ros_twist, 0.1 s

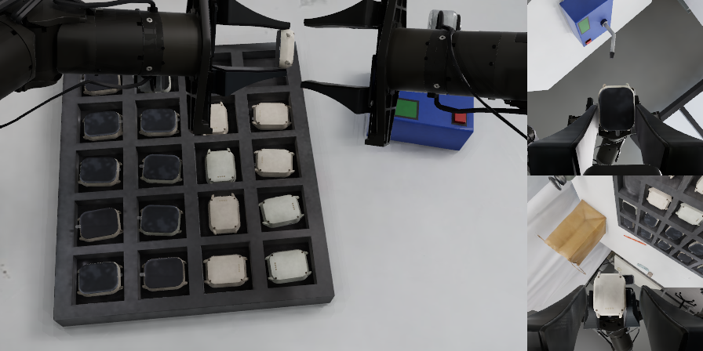R 346 -80 235, 33 86 -39, -80 4 -59, 52. L 347 -33 242, 19 -94 -29, 78 -3 63, 37. Camera -10 0 724, 41 -5 -91, -1 -100 5

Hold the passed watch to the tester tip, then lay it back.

right_twist: {linear: {x: 0.000, y: 0.000, z: 0.000}, angular: {x: 0.00, y: 0.00, z: 0.00}}
right_gripper: {position: 0.053}
left_twist: {linear: {x: 0.000, y: 0.000, z: 0.000}, angular: {x: 0.00, y: 0.00, z: 0.00}}
left_gripper: {position: 0.026}
